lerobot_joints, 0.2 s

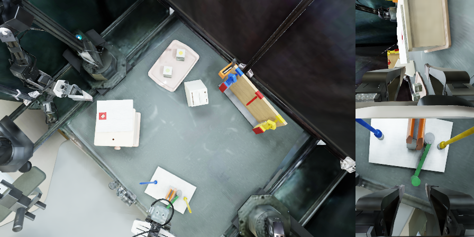R joints 45 22 1 -13 78 117, -261 -155 83, 29 2 -96, 39 -91 10, 34. L joints -113 9 56 42 90 -73, -128 368 109, 35 -89 -29, -10 27 -96, 32. Camera -29 -15 885, 11 10 -99, 69 -72 0
{"right_j1.pos": 45.5, "right_j2.pos": 21.6, "right_j3.pos": 0.9, "right_j4.pos": -13.2, "right_j5.pos": 78.0, "right_j6.pos": 116.7, "right_grip.pos": 55, "left_j1.pos": -113.1, "left_j2.pos": 9.0, "left_j3.pos": 56.0, "left_j4.pos": 41.9, "left_j5.pos": 90.4, "left_j6.pos": -72.7, "left_grip.pos": 53}

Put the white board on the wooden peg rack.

{"right_j1.pos": 45.5, "right_j2.pos": 21.6, "right_j3.pos": 0.9, "right_j4.pos": -13.2, "right_j5.pos": 78.0, "right_j6.pos": 116.7, "right_grip.pos": 55, "left_j1.pos": -114.9, "left_j2.pos": 15.6, "left_j3.pos": 58.0, "left_j4.pos": 44.8, "left_j5.pos": 92.1, "left_j6.pos": -78.8, "left_grip.pos": 52}
